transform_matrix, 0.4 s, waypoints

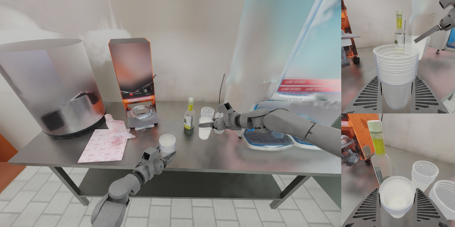R 711 -188 135, 68 40 -61, 51 -86 0, 93. L 553 48 74, 82 -48 -31, -50 -87 0, 81. Base. Camera 57 27 679, 81 1 -59, 0 -100 -1
right matrix: 0.527 0.508 0.681 0.711 0.310 -0.861 0.402 -0.188 0.791 -0.001 -0.611 0.135; gripper: 0.093
left matrix: 0.266 -0.500 0.824 0.553 -0.152 -0.866 -0.476 0.048 0.952 0.001 -0.307 0.074; gripper: 0.081
base: 0.000 0.000 0.000

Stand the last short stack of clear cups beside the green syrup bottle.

right matrix: 0.525 0.513 0.679 0.711 0.313 -0.858 0.406 -0.189 0.791 -0.001 -0.611 0.130; gripper: 0.083
left matrix: 0.267 -0.491 0.829 0.553 -0.149 -0.871 -0.468 0.048 0.952 0.002 -0.305 0.074; gripper: 0.073
